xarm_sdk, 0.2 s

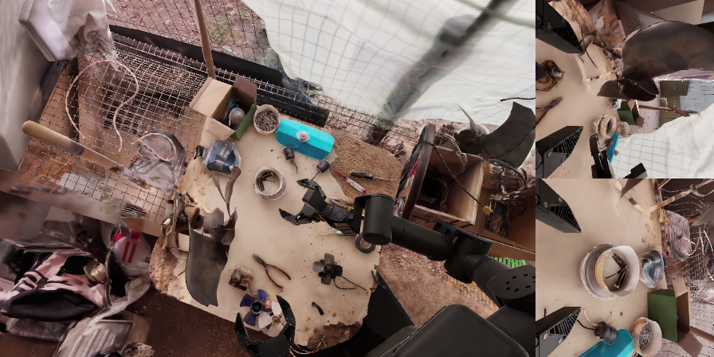R 490 -11 48, 70 36 -62, 45 -89 0, 108. L 264 232 191, 96 -12 -26, -12 -99 0, 108. Camera 344 137 1088, 21 -11 -97, -50 -86 -1
right.set_servo_cartesian([489.7, -11.5, 48.3, -179.9, -51.9, 26.7])
right.set_gripper_position(850)
left.set_servo_cartesian([264.0, 232.3, 191.2, -179.2, -74.8, -7.8])
left.set_gripper_position(850)

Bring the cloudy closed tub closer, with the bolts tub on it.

right.set_servo_cartesian([493.4, -8.1, 44.0, -179.8, -52.0, 26.8])
